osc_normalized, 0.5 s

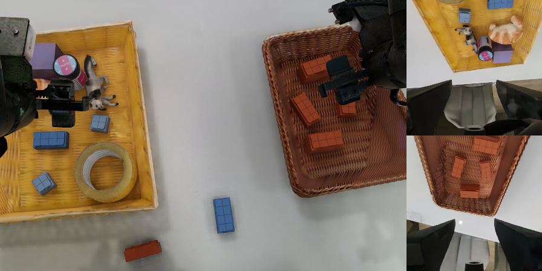R 386 -299 254, 31 -7 -95, -8 99 -10, 51. L 459 148 262, 45 -11 -88, 28 96 3, 55. Camera 210 -22 802, 25 -6 -97, -24 -97 0

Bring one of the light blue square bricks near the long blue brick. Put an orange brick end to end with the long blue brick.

[0.150, 0.021, -0.343, 0.002, 0.290, 0.083, -0.21, 0.114, -0.083, -0.370, 0.045, 0.189, -0.042, -0.29]
